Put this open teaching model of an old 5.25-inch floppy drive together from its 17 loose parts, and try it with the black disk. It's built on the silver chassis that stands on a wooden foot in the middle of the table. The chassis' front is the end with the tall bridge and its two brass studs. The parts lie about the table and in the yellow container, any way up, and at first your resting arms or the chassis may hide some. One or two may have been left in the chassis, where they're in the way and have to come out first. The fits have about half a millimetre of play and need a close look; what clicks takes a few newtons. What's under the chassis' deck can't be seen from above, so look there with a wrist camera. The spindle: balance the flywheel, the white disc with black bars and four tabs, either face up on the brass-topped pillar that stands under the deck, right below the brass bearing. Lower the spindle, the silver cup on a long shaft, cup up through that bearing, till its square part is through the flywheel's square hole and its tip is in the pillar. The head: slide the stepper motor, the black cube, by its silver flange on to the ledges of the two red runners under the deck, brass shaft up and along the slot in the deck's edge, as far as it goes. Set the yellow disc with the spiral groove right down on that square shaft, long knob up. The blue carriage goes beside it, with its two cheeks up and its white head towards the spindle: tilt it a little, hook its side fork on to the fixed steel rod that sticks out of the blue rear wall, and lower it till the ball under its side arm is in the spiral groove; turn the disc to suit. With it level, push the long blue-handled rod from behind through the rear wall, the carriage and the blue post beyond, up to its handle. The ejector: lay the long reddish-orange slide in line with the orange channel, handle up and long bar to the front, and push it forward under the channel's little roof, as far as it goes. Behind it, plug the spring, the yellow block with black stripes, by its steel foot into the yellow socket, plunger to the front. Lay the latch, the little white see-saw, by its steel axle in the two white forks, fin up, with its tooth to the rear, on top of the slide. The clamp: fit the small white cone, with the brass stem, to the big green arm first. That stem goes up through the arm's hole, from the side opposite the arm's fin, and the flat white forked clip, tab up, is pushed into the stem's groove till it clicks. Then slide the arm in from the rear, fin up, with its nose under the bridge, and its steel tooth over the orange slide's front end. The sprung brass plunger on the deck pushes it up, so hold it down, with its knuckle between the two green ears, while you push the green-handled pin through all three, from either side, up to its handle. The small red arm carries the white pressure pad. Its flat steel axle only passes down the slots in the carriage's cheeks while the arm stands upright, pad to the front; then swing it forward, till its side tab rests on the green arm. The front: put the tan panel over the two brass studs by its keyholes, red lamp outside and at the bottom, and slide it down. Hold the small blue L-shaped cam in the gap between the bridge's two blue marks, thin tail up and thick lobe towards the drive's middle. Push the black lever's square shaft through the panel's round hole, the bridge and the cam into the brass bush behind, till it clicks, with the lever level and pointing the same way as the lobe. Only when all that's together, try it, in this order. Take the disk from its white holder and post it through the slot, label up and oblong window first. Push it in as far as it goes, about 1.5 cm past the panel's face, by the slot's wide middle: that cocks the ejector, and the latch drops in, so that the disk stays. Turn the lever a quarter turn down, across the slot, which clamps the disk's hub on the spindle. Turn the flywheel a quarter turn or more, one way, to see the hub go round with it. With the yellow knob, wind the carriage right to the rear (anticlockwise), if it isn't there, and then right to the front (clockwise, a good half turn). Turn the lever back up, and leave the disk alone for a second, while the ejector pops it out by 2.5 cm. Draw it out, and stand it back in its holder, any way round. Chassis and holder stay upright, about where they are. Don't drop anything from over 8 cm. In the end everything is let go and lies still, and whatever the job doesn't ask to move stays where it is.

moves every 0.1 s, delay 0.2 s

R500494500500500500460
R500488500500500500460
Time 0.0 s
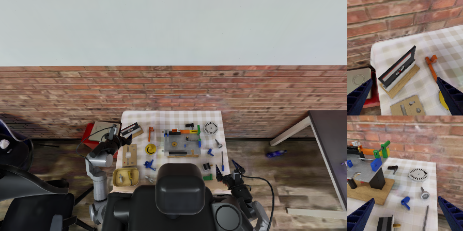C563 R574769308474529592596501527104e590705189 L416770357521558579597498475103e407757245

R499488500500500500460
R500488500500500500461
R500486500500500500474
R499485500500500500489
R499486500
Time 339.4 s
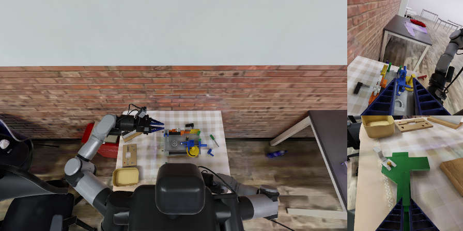C563 R506812296415547525526496597010e610732254 L484727348597524502509474404027e389712287

L487519500512505509500e500501499
L487517501509504508500e500501500
L488514502507503507500e500501500
L489512502506502506500e500501499
L491510502505502505500e500502499
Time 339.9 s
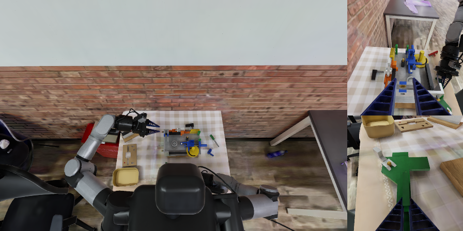C563 R506812296415547525526496597010e610732254 L477736348592540501504494400027e389712287

L494508501504502504500e500501500
L497505501e500501499
L498502500e500501499
hold
L499502500
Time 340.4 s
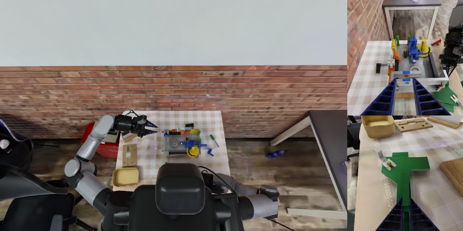C563 R506812296415547525526496597010e610732254 L474739348590544502502500400027e389713287

L499502500
L499502500
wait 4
R500494500
R500488500
R499485500
R499490500
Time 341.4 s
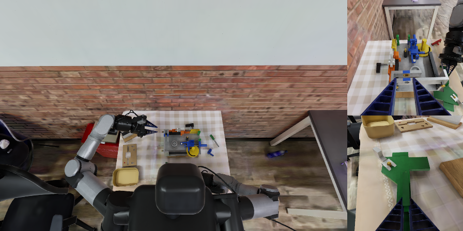C563 R506810296415547525526496596010e611730255 L474739348589545502502500400027e389713287

R502491499
R505489498
R506486498500499500491
R505486498
R504486498
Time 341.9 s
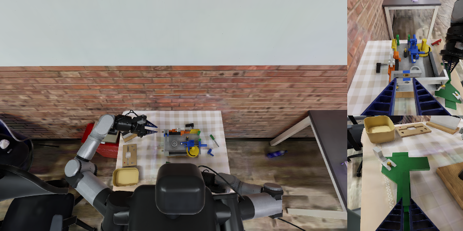C563 R508804296415547524525496597010e613725256 L474739348589545502502500400027e389713287

R502491499
R503492499500499500491
R505489498
R506486499500499501491
R506486498
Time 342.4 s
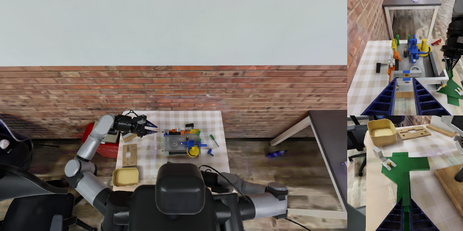C563 R511798295415547523524495597010e616719256 L474739348589545502502500400027e389713287

R506487498500499500491
R506487498
R506487499500498500491
R504491499
R504490499
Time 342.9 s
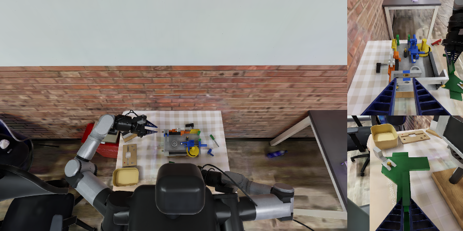C563 R514792295414547521522496597010e618712254 L474739348589545502502500400027e389713287

R505488499
R507487499500499500491
R507487499
R506487499500498500491
R506487499
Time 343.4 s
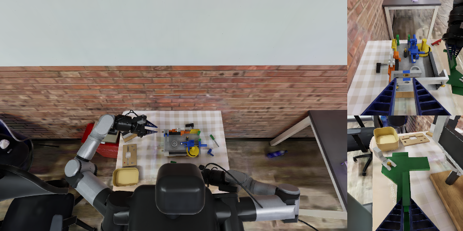C563 R517786295414547520521496598010e620706253 L474739348589545502502500400027e389713287

R507487500
R505491499
R505491500500499500491
R506489500
R507488501500498500491
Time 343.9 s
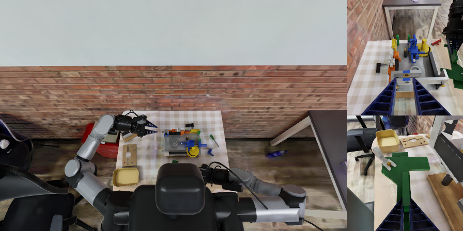C563 R521780295414547519519496598010e620699251 L474739348589545502502500400027e389713287

R507488500
R508488502
R508489501500499500491
R507488500
R506492500
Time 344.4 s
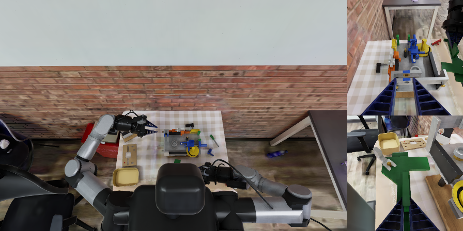C563 R524774296413547517517496598010e620691251 L474739348589545502502500400027e389713287

R505492501499498500491
R507490502
R510489506
R509490504500499499491
R509490503
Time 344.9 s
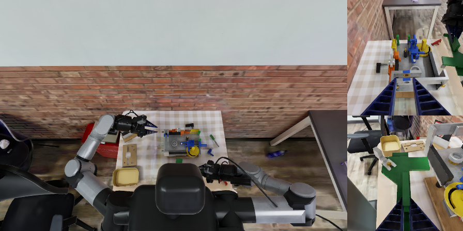C563 R528768297413547515515496599010e619682253 L474739348589545502502500400027e389713287

R509490504500499500491
R510491503
R507493504500499499491
R507494504
R508491507500499500491
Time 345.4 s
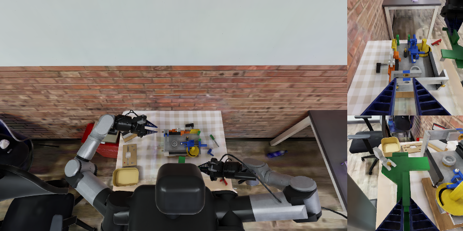C563 R532763298413548513513497599010e615672257 L474739348589545502502500400027e389713287

R510491508500499499491
R509490508500499499491
R509490508
R509491508500499500491
R509491508
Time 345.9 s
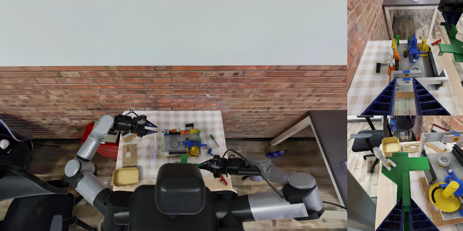C563 R535758302413548511511497599010e613666259 L474739348589545502502500400027e389713287

R507493507501499499491
R507494508500499499491
R507493510
R508493512500499499491
R508493512
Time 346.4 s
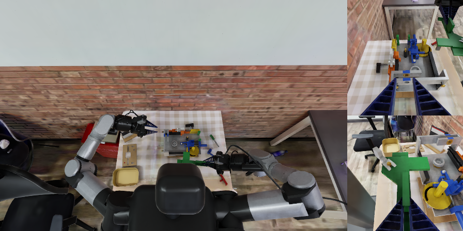C563 R539754305413549509509497600010e611663260 L474739348589545502502500400027e389713287

R507493512500498500491
R507493511
R507493513501499500491
R506495509
R504496510
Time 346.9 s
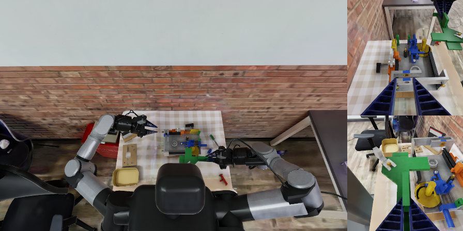C563 R542750311413550506506497600010e611663262 L474739348589545502502500400027e389713287

R503497513499500499491
R503496515
R503496515500499500491e501506508
R503497515e498503511
R503496516501499500491
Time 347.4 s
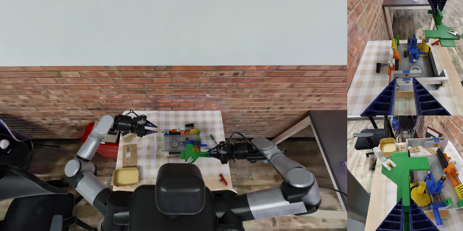C563 R543748317414551505504498600010e610664264 L474739348589545502502500400027e389713287

R503497514
R503498511500499499491
R501499511
R498500513
R497501514
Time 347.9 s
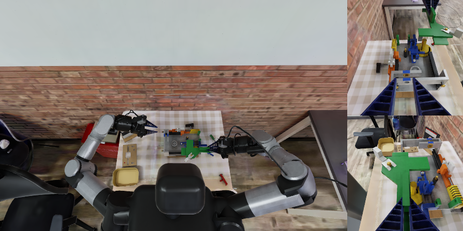C563 R544747323414551503503498600010e607664271 L474739348589545502502500400027e389713287

R498500514499499499491
R498500515
R497500516
R497500515
R498500511
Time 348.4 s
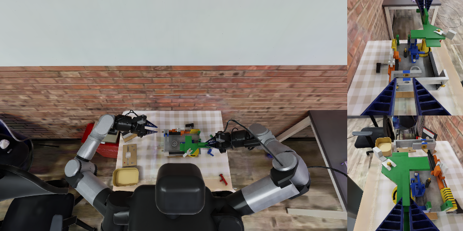C563 R542747330415552502502499600010e603663279 L474739348589545502502500400027e389713287

R497501510500499500491
R494501511
R493501513
R493501513500499499491
R493501513
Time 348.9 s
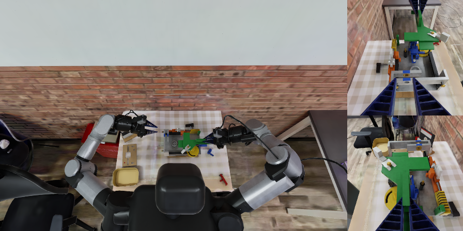C563 R539748336415552501501499600010e599664285 L474739348589545502502500400027e389713287

R492501513
R493502512
R495501509
R495500508
R493501508
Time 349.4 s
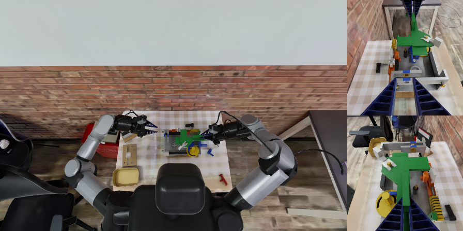C563 R535749341415553500499499600010e595665290 L474739348589545502502500400027e389713287

R493501507
R495501507
R495500507500500500491
R495500506
R496500505
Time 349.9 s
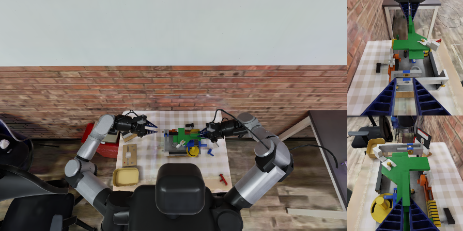C563 R532749344415553500499499600010e592666293 L474739348589545502502500400028e389713287

R496501505
R496501505
R497500505
R497500505
R497500505500500500491
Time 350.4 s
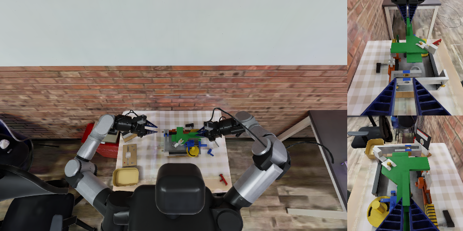C563 R529750346415553499499499600010e591667295 L474739348589545502502500400028e389713287

R497500505
R497500505
R496500504
R496500504
R497500505
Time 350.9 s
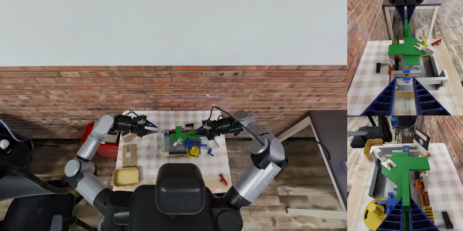C563 R528750347415553499499499600010e589667296 L474739348589545502502500400028e389713287

R498500505501500499491
R499500503
R499499502
R500499502
hold
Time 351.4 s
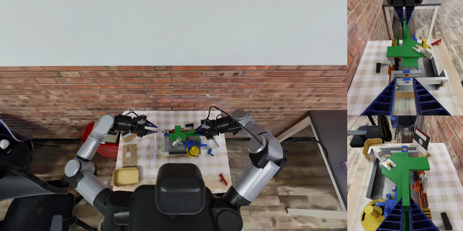C563 R527751349416554499498499600010e588667297 L474739348589545502502500400028e389713287

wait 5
L510502499
L519504499
L524505498
L524504499
L525504499
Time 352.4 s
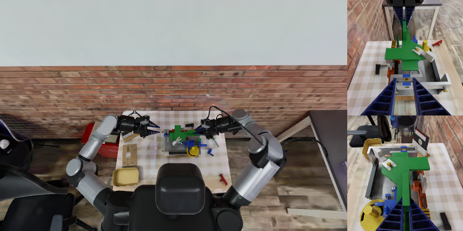C563 R527750349416554499498499600010e588667297 L480741348589545502502500400028e391714288

L525503499
L524503499
L524504499
L524504498501500501500
L524504498
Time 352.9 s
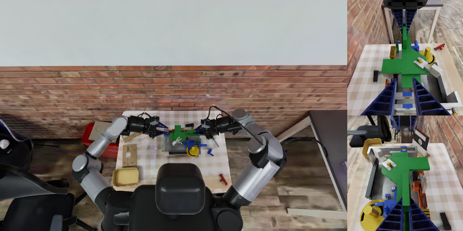C563 R527750349416554499498499600010e588667297 L492744349589545502502500400028e395717293

L524503498
L524504499
L524504499
L524504499
L523504500
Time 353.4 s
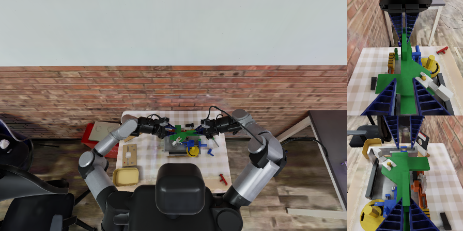C563 R527750349416554499498499600010e588667297 L505746348589545502502501400028e401718297

L523504500
L513502500
L511501500
L514502501
L515502499501500501500
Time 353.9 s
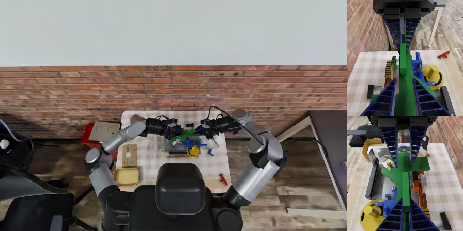C563 R527750349416554499498499600010e588667297 L514748349589545502502501400028e407720300

L508501500
L506500499
L507502500
L507502500
L506502501
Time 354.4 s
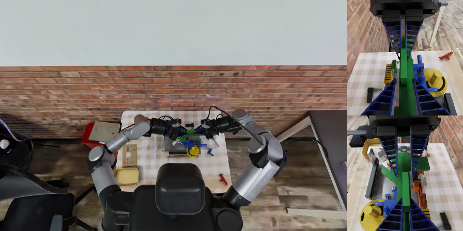C563 R527750349416554499498499600010e588667297 L519749348589546503502501400028e409720302

L504501501
L504502500
L505502501
L505501500
L502500501500500500473
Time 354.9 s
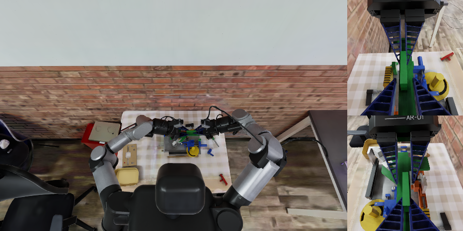C563 R527750349416554499498499600010e588667297 L521751348589546503502501400028e411721302

L501500501500500500473
L501499500500500500487
L501499500500501500491
L501499500500501500491
L501499499500500500491
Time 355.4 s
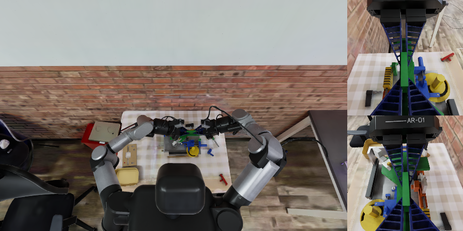C563 R527750349416554499499499600010e588667297 L522751349589546502502501400010e412721303

hold
hold
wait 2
R500500500500500501514
R500500500500500501513
R500500500500500500509
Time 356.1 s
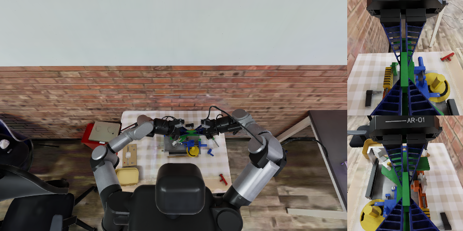C563 R526750349416553499498499600012e588667297 L522751348589546502502501400010e412721303

L499501502
hold
hold
R506497500500500500517
R511494500500500500517
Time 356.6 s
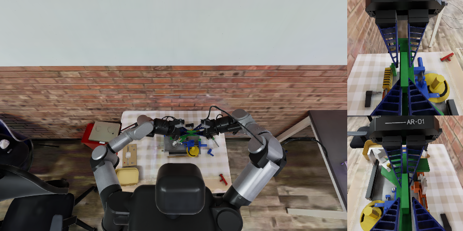C563 R526750349415553499498499600021e588667297 L522751348589546502502501400010e412721303

R513492501500500500510
R509494501
R509494501
R511492500
R512491501
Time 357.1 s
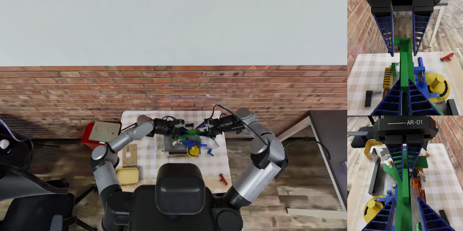C563 R531747349415553499498499600038e590667296 L522751349589546502502501400010e412721303

R512492501
R512492500
R512492500
R507495501
R502498501
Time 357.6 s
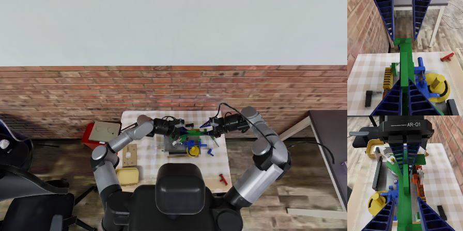C563 R537743349415553499498499600038e591666294 L522751349589546502502501400010e412721303

hold
hold
L499499500499500499491
L497498500499500498491
L498503501
L498509501
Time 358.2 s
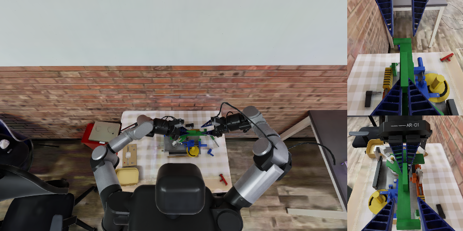C563 R538743349415553499498499600038e592666294 L522751349589545502502501400010e412721303

L499512500
L500512499
L500512499
L499512500
L499509500
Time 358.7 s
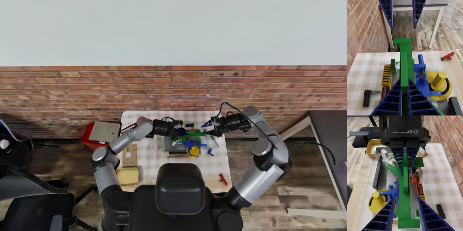C563 R538743349415553499498499600038e592666294 L521756349589545502502501400010e412724301

L499506500
L500505500
L500505500
L497504500
L494503500500500501491
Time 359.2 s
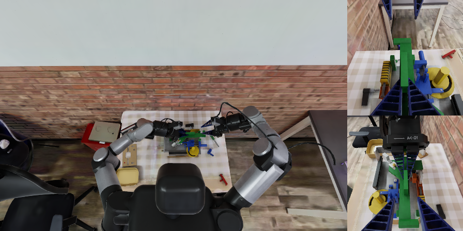C563 R538743349415553499498499600038e592666294 L521759349589545502502500400010e412725301

L492502500499500502491
L492502500500500503491
L494501500
L494501499500500502491
L494501499
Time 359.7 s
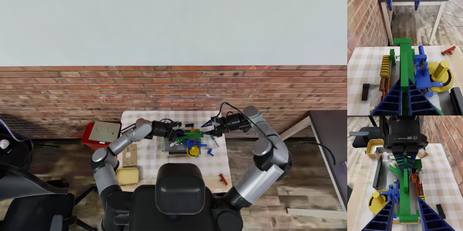C563 R538743349415553499498499600038e592666294 L518761349588547502502500400010e411725300

L495501500500500502491
L495501500
L494501500500500502491
L496500499
hold
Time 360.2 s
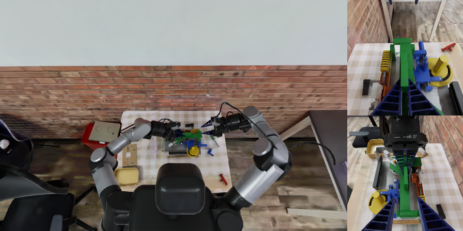C563 R538743349415553499498499600038e592666294 L515762349587550502503500400010e410724300

hold
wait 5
L500502500500500501491
L501504500500501503491
L501505501500501504491
L502506500500500504491
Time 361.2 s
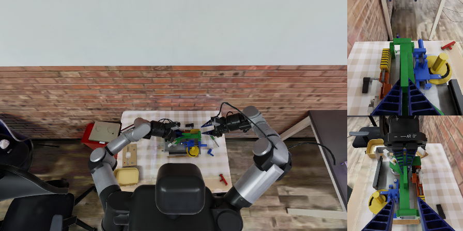C563 R538743349415553499498499600038e592666294 L515762349585552502502500400010e410723301

L502506500500500504491
L502505500500500504491
L501503500
L500502500
L500502500
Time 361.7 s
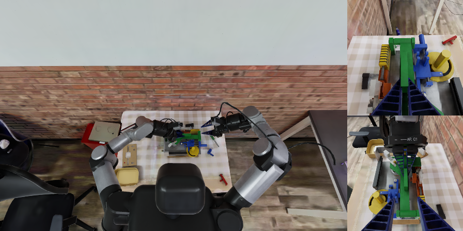C563 R538743349415553499498499600038e592666294 L515764349582557502502499400010e411721302

L500503500
L500503500
L499502500
L499502500
L499502500
L499502500
hold
hold
hold
L499502500
L498503500
L499502500
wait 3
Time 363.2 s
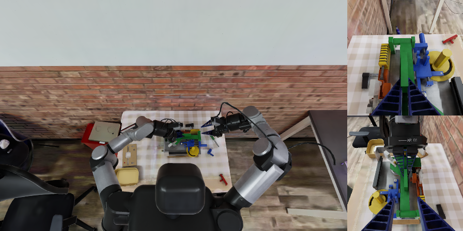C563 R538743349415553499498499600038e592666294 L515765349582558502502500400010e411721302

R500494500
R500488500
R500488500
R500489500
R500487500
R500486500
R501486500
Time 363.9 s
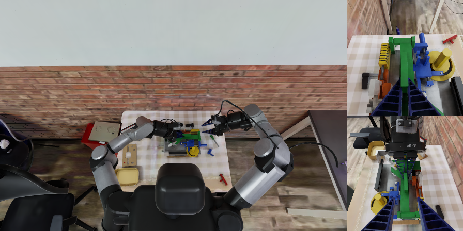C563 R538737349415553499498499600038e591664292 L515765349582558502502500400010e411721302

R501490501
R501496501
hold
hold
hold
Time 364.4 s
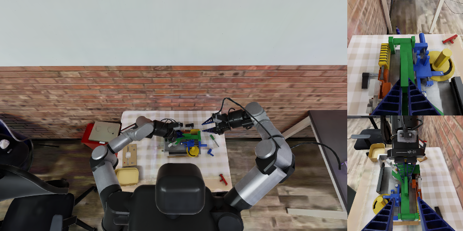C563 R538733349415553499498499600038e592662291 L515765349582558502502500400010e411721302

R502503501499501499500e500500500
R505514502497504496500e501502501
R510529504494508492500e502505502
R515542504490511490500e503509504
R519551505489514489500e503512505
R524557505489517487500e503512505
R527560503490518485500e504513505
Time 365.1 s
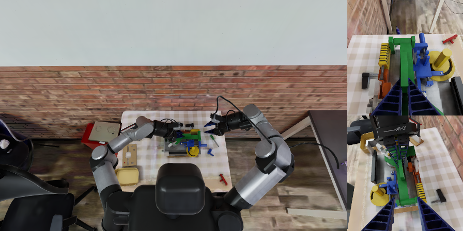C563 R545749352425566505516510598038e593665292 L515765349582558502502500400010e411721302

R529561503491519485500e504515505
R529559503493520486500e505517505
R529555504496521487500e505517504
R526549505499520490500e505517503
R523543506501519492500e505518503
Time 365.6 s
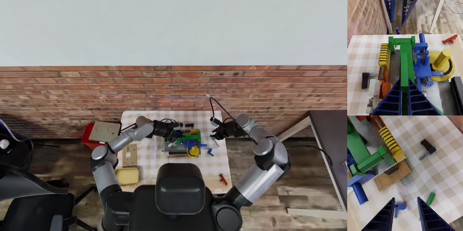C563 R562780356452586520556512582038e595673295 L515765349582558502502500400010e411721302

R519537506502518494500e505517502
R512529507504516497500e505516501
R508523506505514499500e505515500
R504518505505511500500e504513500
R502513505505509501500e503510500
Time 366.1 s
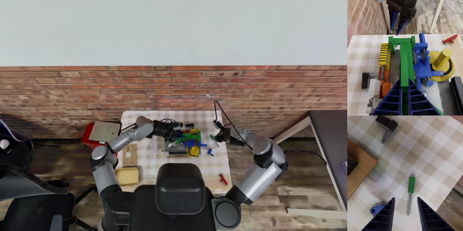C563 R573798361470587538580501560038e597681296 L515765349582558502502500400010e411721302

R499509504504507502500e502508500
R498506500502504501500e501505500
R497503499e500502500
R497501498
R498501499
